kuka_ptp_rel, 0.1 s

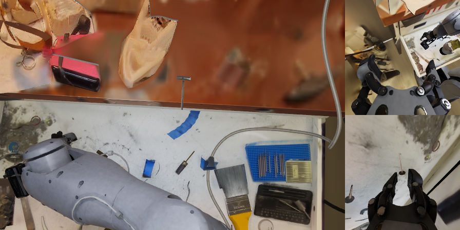R joints -13 -105 -29 -52 -45 -22 39, 405 166 21, 25 24 -94, 84 42 34, 27. L joints 122 -64 -163 -130 -2 -40 -81, 252 442 358, 74 -31 -60, -38 -92 0, 121. Camera 305 -179 998, 20 11 -97, 9 -99 -9

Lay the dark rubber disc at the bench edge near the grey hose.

R: PTP_REL {A1 -0.15, A2 -0.02, A3 -0.04, A4 0.29, A5 -0.03, A6 -0.01, A7 -0.19}
R: GRIP(27.0)
